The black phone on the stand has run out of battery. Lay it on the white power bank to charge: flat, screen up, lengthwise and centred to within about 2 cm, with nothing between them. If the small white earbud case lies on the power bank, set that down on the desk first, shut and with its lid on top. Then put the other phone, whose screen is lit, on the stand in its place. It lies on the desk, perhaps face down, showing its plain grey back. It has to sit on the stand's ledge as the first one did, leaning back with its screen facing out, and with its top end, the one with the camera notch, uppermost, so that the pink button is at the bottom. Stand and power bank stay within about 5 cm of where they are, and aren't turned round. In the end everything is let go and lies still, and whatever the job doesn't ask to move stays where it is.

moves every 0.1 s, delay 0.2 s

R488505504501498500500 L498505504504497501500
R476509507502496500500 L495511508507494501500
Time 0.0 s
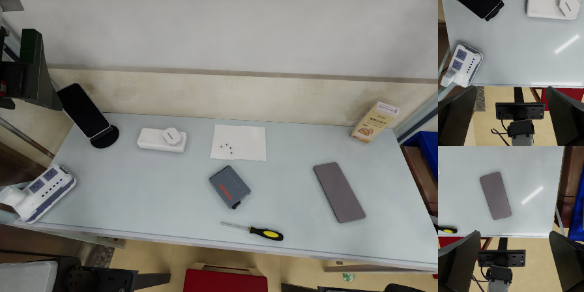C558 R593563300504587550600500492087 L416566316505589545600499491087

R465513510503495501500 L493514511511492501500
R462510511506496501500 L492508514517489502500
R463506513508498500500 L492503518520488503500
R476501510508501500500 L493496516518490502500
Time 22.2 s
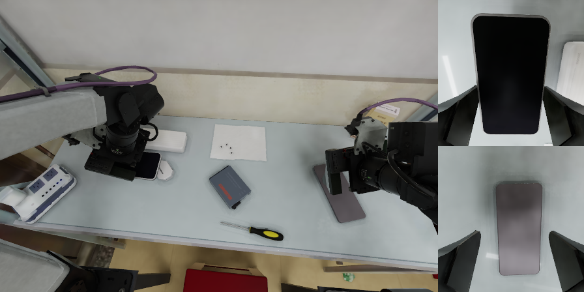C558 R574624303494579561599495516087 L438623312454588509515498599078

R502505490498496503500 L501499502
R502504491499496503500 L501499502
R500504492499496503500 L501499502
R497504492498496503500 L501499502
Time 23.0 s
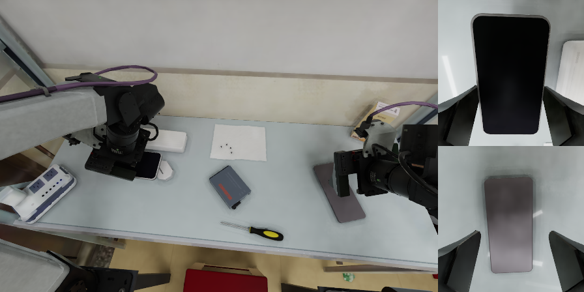C558 R578626302494579560599497514087 L438622313454588509515497599078

R496502493498497502500
R496503494498498502500
R498503495
R499504495
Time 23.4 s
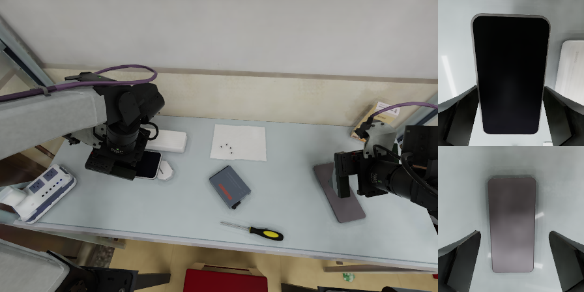C558 R577625302491579561599498517087 L438622313454588510515497599078

R500503495
R500502496
R500501497
hold
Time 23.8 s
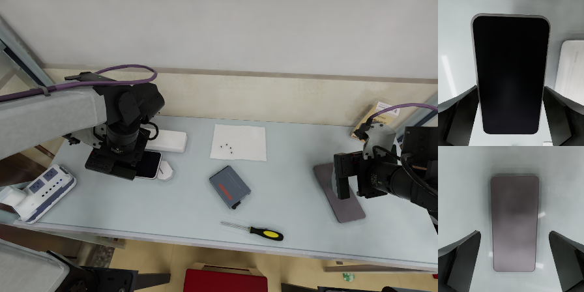C558 R577626301489579560598500518087 L438622313454588510515497599078

hold
hold
hold
hold
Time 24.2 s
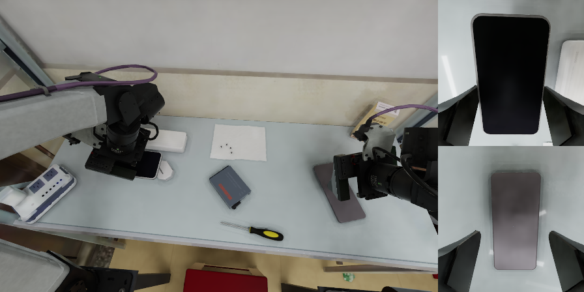C558 R577626300489580559598500518087 L438622313454588510515497599078

L505501510
L509503521501501500490
L514504532
L516505536
L514504533502501500490
R501502501 L514504532
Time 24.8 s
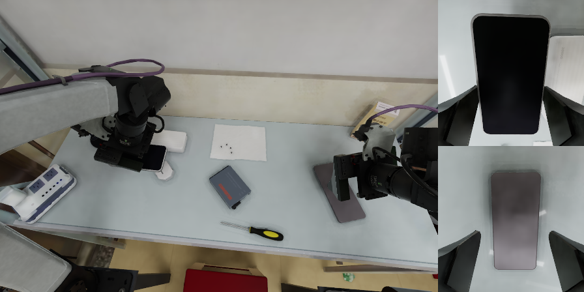C558 R577626300489580559598500518087 L441623319454588510515497599078

R501503501 L513504532
R501504501 L513503531
R501512502 L511507526
R501518502 L507508519499501501490
